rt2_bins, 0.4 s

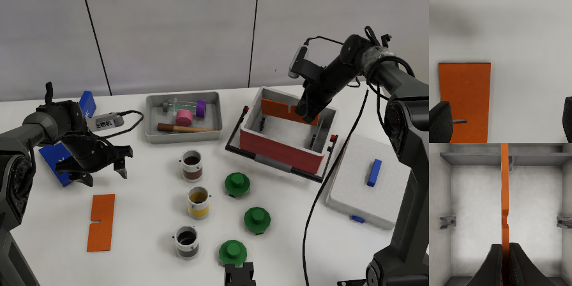R 434 -242 134, 18 34 -92, 88 -48 -1, 4. L 321 222 91, 1 -18 -98, 6 -98 18, 72. Camera -211 34 919, 58 -6 -81, -10 -99 0

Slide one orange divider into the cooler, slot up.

0 128 127 122 128 128 128 255 120 137 122 144 130 118 70
